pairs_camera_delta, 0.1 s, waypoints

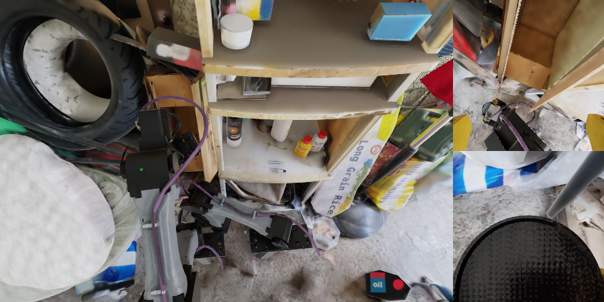R -192 342 1076, -77 25 59, 12 -85 52, 63. L -144 -1 622, -7 -12 99, 89 -45 1, 84. Camera 1349, -2 -51 -86

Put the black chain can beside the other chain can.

R: position x=-11 y=-44 z=-55 rotation rx=+2.8 ry=-7.9 rz=+0.8 grip=-41 | L: position x=+0 y=-1 z=+0 rotation rx=-0.1 ry=+0.0 rz=+0.0 grip=+1
